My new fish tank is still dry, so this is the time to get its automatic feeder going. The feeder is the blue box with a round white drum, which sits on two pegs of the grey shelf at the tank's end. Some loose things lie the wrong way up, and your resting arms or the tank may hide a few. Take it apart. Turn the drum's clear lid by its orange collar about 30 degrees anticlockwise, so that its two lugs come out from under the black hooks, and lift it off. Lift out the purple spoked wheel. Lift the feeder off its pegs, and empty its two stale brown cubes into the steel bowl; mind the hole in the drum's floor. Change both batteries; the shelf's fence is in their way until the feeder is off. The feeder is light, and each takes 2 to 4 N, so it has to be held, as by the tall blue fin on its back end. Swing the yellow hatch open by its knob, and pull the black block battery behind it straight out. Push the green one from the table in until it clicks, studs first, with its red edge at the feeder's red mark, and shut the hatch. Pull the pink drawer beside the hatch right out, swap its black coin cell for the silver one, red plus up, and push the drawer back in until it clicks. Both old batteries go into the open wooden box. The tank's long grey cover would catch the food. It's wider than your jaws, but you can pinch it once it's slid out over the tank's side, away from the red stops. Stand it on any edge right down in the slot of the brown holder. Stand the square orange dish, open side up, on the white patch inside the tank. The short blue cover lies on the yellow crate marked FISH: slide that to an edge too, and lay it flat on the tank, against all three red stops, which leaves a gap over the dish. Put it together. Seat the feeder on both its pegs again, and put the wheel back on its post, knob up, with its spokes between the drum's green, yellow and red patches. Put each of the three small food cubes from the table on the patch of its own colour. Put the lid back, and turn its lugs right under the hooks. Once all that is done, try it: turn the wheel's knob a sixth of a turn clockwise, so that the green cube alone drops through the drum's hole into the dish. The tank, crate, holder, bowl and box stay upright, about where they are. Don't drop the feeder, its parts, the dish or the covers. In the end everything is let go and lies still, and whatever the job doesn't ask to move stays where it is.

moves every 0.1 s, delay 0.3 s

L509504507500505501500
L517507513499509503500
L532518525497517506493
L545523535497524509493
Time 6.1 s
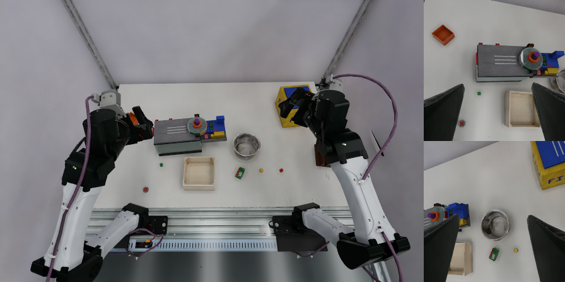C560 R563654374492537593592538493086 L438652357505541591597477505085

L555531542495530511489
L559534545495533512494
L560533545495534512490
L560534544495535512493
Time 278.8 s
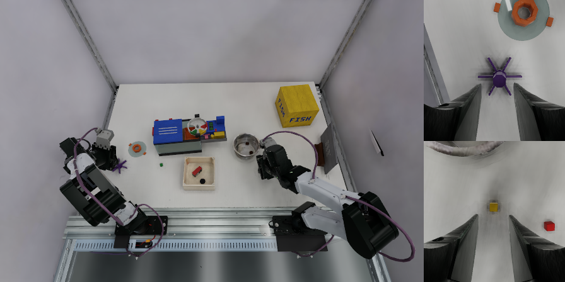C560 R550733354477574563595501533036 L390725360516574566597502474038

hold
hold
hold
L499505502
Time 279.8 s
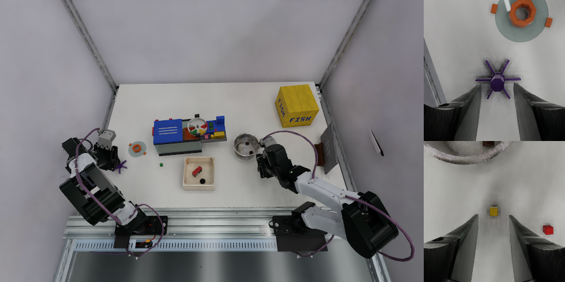C560 R549732355477573564595501532036 L391727361517573566596502473038

L497508502499498500500
L498509500498498499500
L499508499498498499500
L498506500498498499500
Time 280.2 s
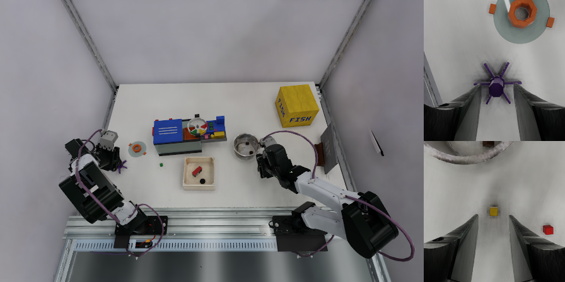C560 R549732355477573564595501532036 L391730362517573566596503472038

L498504500
L497503501
L497502501
L497502501
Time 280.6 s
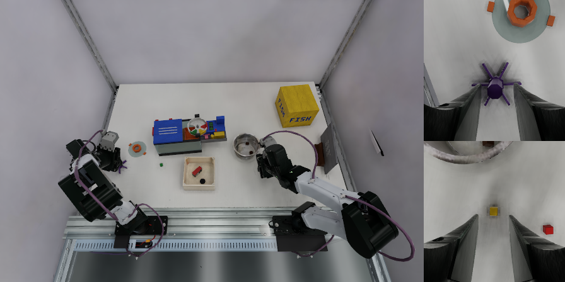C560 R549732355477573564595501532036 L392731362518573566596502472038

L497502500
L497501500
L497500500
L498500500
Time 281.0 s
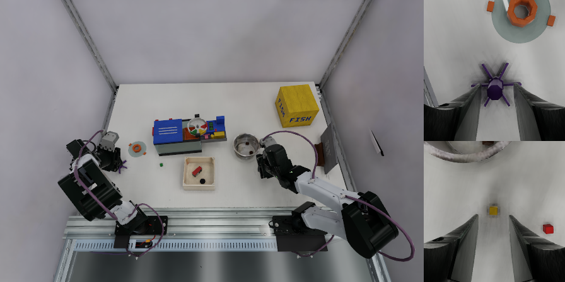C560 R549733355477573564595501532036 L392732362518574565596502472038

L498500500
hold
hold
L499499500500500501461
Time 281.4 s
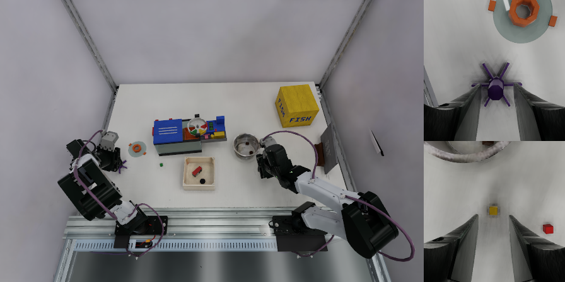C560 R549733355477573564595501532036 L391732362517574565596502473038

L499499500501500500461
L500499501501500500475
L500499501501500500483
L500499501501500500483
